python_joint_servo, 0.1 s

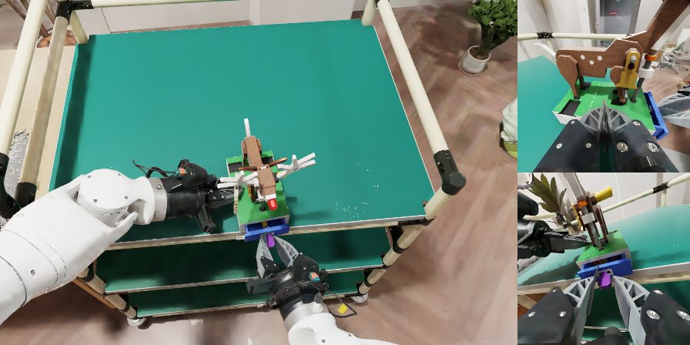R joints -65 -51 11 -100 62 -23 -44, 458 -42 25, 91 26 -31, 15 -93 -33, 30. L joints 21 -61 18 -52 -73 -13 -38, 554 13 50, 27 -84 -46, -95 -31 0, 0. Camera 179 6 746, 51 -5 -86, -9 -100 1
right.servo_j([-1.132, -0.885, 0.198, -1.754, 1.088, -0.396, -0.764])
right.gripper.move(0.030)
left.servo_j([0.362, -1.069, 0.309, -0.913, -1.270, -0.231, -0.660])
left.gripper.move(0.000)

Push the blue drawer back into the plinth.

right.servo_j([-1.128, -0.886, 0.200, -1.752, 1.087, -0.392, -0.764])
left.servo_j([0.361, -1.070, 0.313, -0.911, -1.269, -0.224, -0.665])
